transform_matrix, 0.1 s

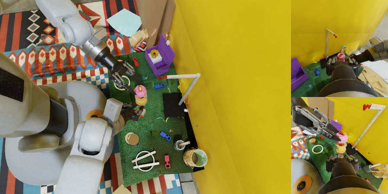R 442 -31 150, 51 43 -74, 75 -64 15, 28. L 442 9 249, 58 -67 -47, -66 -72 21, 47. Camera 422 -247 848, 7 34 -94, 98 -19 0
right matrix: 0.409 0.754 0.514 0.442 0.635 -0.640 0.433 -0.031 0.655 0.149 -0.741 0.150; gripper: 0.028
left matrix: 0.475 -0.662 0.579 0.442 -0.188 -0.720 -0.668 0.009 0.859 0.208 -0.467 0.249; gripper: 0.047

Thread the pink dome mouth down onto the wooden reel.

right matrix: 0.409 0.754 0.513 0.442 0.635 -0.639 0.433 -0.031 0.655 0.149 -0.741 0.150; gripper: 0.015
left matrix: 0.481 -0.660 0.577 0.441 -0.186 -0.720 -0.669 0.007 0.857 0.214 -0.469 0.241; gripper: 0.037
